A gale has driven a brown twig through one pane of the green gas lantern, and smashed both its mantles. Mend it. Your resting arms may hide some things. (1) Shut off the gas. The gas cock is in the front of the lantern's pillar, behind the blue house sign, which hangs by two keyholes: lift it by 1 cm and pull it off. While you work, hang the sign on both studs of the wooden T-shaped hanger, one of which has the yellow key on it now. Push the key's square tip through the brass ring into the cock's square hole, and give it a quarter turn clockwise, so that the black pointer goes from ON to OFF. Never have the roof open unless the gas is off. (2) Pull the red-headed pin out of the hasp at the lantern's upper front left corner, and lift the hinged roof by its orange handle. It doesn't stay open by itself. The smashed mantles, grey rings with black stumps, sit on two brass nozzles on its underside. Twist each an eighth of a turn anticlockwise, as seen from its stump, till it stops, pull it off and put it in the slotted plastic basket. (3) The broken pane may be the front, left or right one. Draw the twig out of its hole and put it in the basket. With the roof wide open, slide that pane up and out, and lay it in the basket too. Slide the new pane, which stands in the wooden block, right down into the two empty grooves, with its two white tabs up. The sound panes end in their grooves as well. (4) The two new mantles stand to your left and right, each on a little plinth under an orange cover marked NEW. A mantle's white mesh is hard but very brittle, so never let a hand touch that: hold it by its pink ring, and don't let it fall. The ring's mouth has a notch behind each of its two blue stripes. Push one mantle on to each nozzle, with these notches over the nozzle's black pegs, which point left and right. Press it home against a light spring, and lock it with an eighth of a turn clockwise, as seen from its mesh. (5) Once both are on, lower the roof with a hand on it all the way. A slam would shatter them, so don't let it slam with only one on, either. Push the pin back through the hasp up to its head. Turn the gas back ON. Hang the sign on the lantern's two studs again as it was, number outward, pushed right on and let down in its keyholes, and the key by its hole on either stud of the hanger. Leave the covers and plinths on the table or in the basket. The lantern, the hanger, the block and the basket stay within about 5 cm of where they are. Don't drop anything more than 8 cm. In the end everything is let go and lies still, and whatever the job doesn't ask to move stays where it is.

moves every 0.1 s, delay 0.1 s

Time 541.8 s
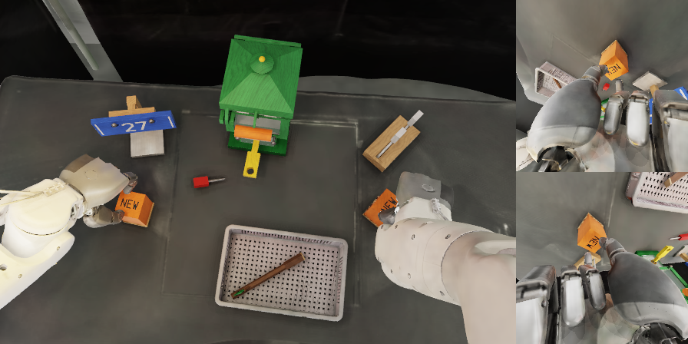C572 R567711299500600500431500427030e559589249 L439712303501600498521502598031e389623223

R502512501499500501540 L498510500500501500539
R502510500500500500521 L499509500500501500520
R501510500e517509505 L500510500
R500513500e520512506 L501513500
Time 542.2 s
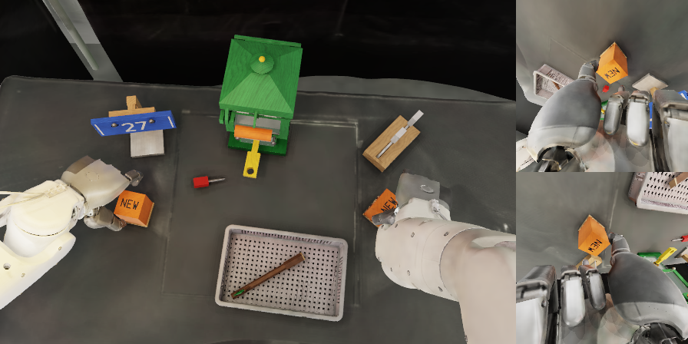C572 R568714299499600500432499427068e560592250 L438715304501600498522502598068e389624225

R501512500 L500512500
R500512500 L500511500
R500513500 L500513500
R500511499 L500512499
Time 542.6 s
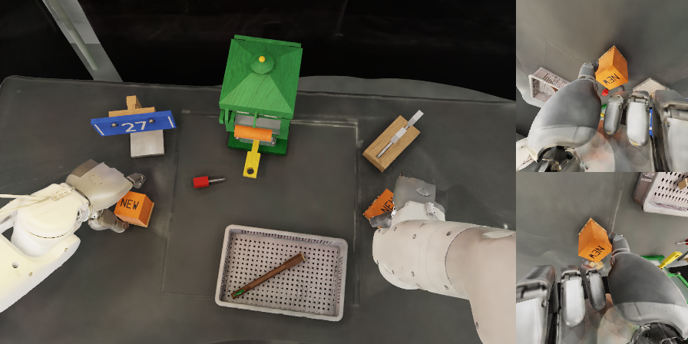C572 R568720299499600500431499427069e564596253 L438720304501600498522502597068e390626226

R500505500500500500463 L500506499500500500463
R500502500500500500463e505502500 L500501500500500500463
R500501500500500500485e505501500 L500500500500500500485
R500500500500500500490 L500500500500500500489
